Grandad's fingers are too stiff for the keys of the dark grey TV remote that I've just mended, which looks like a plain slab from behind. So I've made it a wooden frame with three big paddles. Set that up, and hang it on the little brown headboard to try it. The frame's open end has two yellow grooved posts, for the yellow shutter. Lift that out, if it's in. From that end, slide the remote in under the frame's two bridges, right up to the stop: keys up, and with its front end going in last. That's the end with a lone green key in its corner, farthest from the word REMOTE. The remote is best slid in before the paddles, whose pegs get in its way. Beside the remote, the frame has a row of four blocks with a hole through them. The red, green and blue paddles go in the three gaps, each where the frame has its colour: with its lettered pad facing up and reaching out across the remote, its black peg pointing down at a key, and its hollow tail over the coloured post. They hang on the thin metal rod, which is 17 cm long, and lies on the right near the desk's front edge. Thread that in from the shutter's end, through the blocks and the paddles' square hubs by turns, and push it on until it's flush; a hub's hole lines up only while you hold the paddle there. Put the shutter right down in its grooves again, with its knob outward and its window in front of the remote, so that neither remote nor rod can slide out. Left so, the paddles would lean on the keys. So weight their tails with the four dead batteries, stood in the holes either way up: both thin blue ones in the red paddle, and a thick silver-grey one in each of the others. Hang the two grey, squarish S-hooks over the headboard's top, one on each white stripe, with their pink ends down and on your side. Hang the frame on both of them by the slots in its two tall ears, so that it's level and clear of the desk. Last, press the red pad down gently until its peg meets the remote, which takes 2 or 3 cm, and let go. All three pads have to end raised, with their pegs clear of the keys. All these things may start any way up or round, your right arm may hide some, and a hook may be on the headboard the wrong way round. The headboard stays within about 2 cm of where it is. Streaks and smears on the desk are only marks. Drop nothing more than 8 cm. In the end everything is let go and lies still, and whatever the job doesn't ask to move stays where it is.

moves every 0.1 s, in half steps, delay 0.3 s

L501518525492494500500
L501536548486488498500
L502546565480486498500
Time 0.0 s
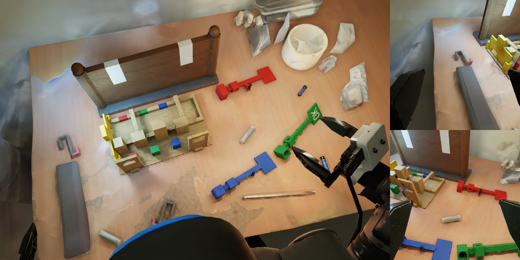C570 R555624294432527569572507569082e567631229 L424629254499529596600494503082e459637197

L504534545486490498500
L504534545484490499460
L502540552482488499460
L504546568480486498474
L502536544484490498494
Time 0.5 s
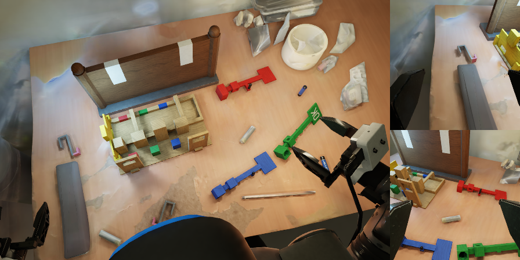C570 R555624294432527569572507569082e567631229 L425637264492539592599492512068e459638203

L502538544484490499500
L502542552482488499500
L504546568480486498500
L503536542484490499500
L503536542483490501500
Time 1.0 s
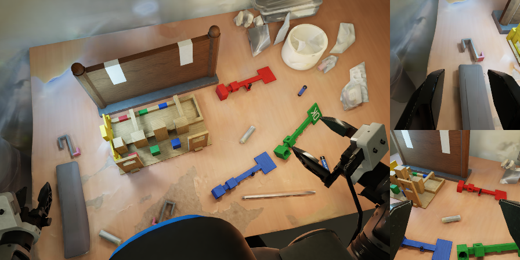C570 R555624294432527569572507569082e567631229 L425645276485550585597493521042e459639212

L502538552481488501500
L504540566482486499500
L501532546485490500500
L500528537487492501500
L500518537489494503500
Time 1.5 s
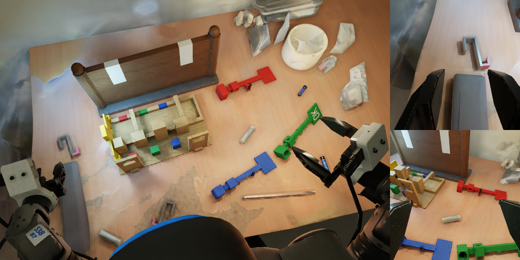C570 R555624294432527569572507569082e567631229 L426654288479562576595494532042e460638223

L503516540491494502500
L503512534493496502500
L502506530495498503500
L501500525496498505500
L501498525
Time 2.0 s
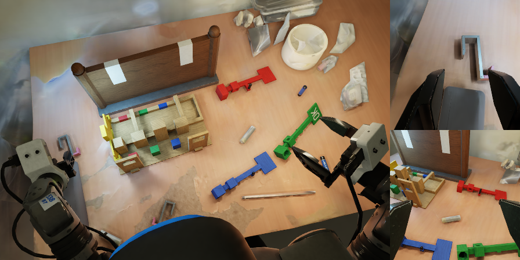C570 R555624294432527569572507569082e567631229 L426662294475570568592496538042e462636232

L501496525499498504500
L501494525
L501494525499498502500
L500492521
L499486516
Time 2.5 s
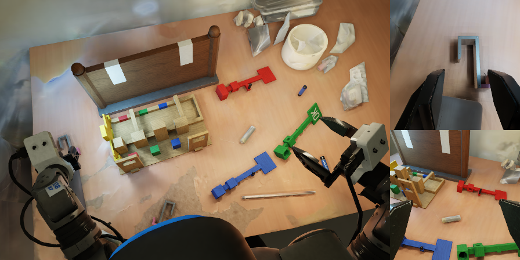C570 R555624294432527569572507569082e567631229 L426665297474572564591498540042e463635236

L500484515
L500482515503502505500
L500482515503502505500
L501482513505502504500
L501482513505502504500
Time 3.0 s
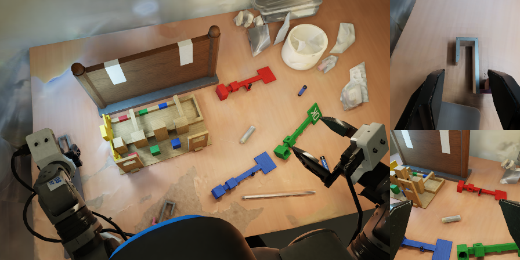C570 R555624294432527569572507569082e567631229 L426666298473573562591498542042e463634237

L502482513505502504500
L502482513505502504500
L502482513505502504500
L501484513503502503500
L501484513
L501484513
L501482513505502504500
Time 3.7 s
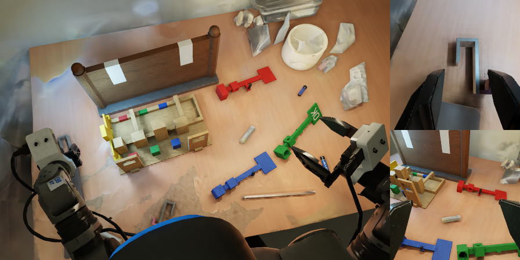C570 R555624294432527569572507569082e567631229 L426665298473573563591498542042e463634237

L501482513505502504500
L501486511
L501488511
L501488511
L501488511
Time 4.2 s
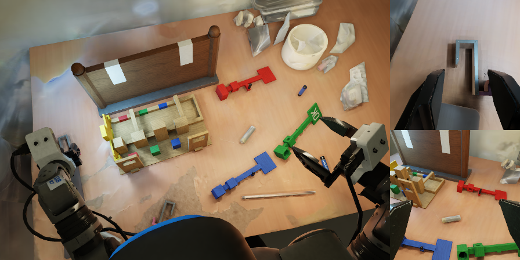C570 R555624294432527569572507569082e567631229 L426665298473573563591498542042e463634238

L502488509
L502488509
L502488509
L502488509
L502488509
L502490509
L500494506
L501496504
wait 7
L495508509499502502500
L491514518501500502500
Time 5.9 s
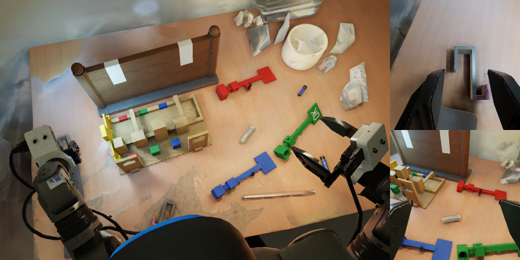C570 R555624294432527569572507569082e567631229 L426663299472572564591498541042e463634238

L491516518
L490514514501498502500
L493514510
L496508507
L496508507
L495508509
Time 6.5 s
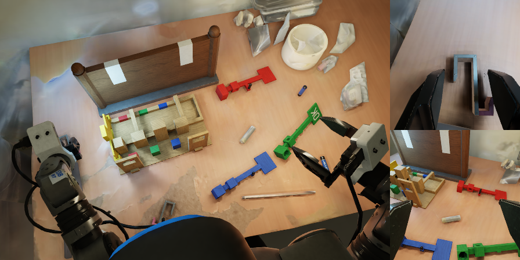C570 R555624294432527569572507569082e567631229 L425666303471571564591501541042e463632240

L496506507
L494508507
L491508508
L494506507
L495502503
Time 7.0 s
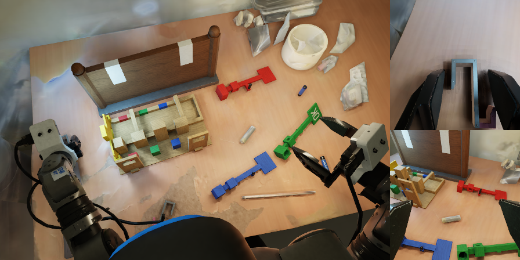C570 R555624294432527569572507569082e567631229 L424668305471571564591501541042e462631241

hold
L498498499503498497460
L498500499503498497460
L498498499502500499474
L498498499502500499478
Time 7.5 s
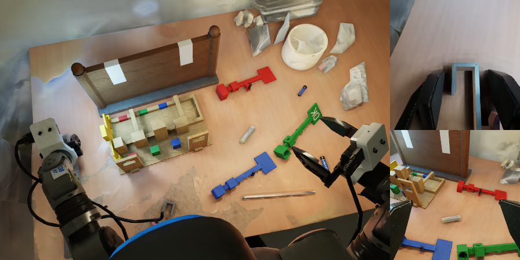C570 R555624294432527569572507569082e567631229 L424669305471571564591501541035e462630242

L498500499502500499478
L496498499502498499478
hold
hold
hold
hold
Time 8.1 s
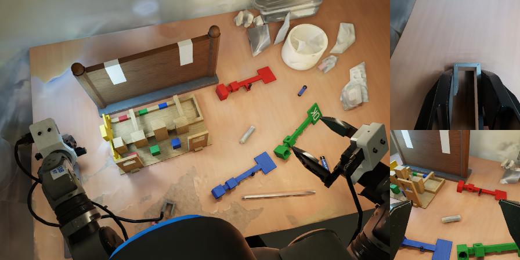C570 R555624294432527569572507569082e567631229 L424669306470570565591501541024e462630242

hold
hold
hold
hold
R499470502 L500488500
R499440504502500499500 L500474500
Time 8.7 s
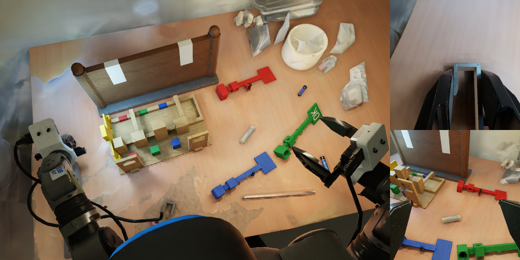C570 R555624294432527569572507569082e568630230 L423669305471570565591500541024e462630242

R497418503 L500464500
R498444499e537470515 L501470502
R491454516512498495500e527478520 L517456507506516508490
R483452537527492487500 L531442507511528513490
R476454554537490479500 L543434508515536519490
R475470553537490479500 L551436510517538519490
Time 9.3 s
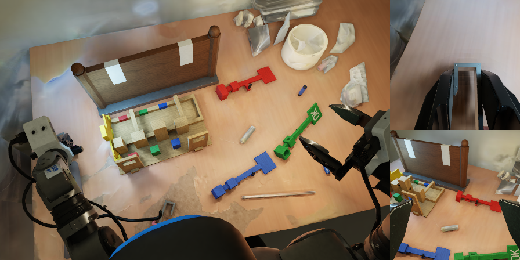C570 R555611295432527569572503570082e574626236 L424663305472570566592498540024e461631241

R473480551536492477500 L552438513519540520490
R467478549538490476500 L551438512519540520490
R463476543539488474500 L552440513519540520490
R460478539538488476500 L555442511520542518490
R455478533538488476500 L555442511520542518490
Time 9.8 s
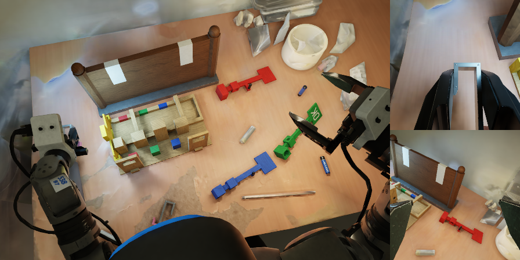C570 R548604305429518568564475573082e575625243 L433651307483559579598506516024e460634236

R453478528538486476500 L556442510520542516490
R448478523538486476500 L554446507520540516490
R447478518538486476500 L553450505520540516490
R444480513540484476500 L549456502520540516490
R445480509540484476500 L548460499520540516490
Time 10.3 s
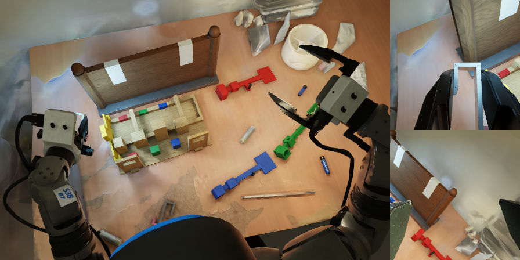C570 R538598312424512564549445567082e573625251 L444638309503545589597520487024e457634232

R443484504540482476500 L547466495520540516490
R442484500538482476500 L546470490520540516490
R441486496538482477500 L543474487520538516490
R442488492538482477500 L542478485518538516490
R441494487538480477500 L538486482518538516490
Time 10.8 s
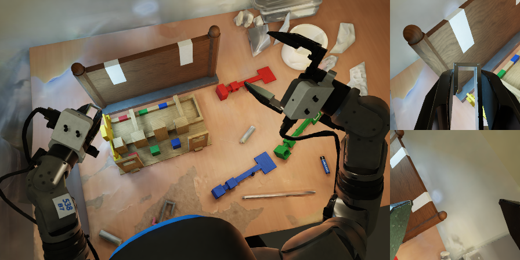C570 R525594314417508556526418551082e571624258 L456629309528533590584537460024e454633229

R442496484538478477500 L537490479518538516490
R443498480538478477500 L534496476519538514490
R444500478538478477500 L532500474519538514490
R447506475538476477500 L532506469521538514490
R447508473536476477500 L532508468520538516490
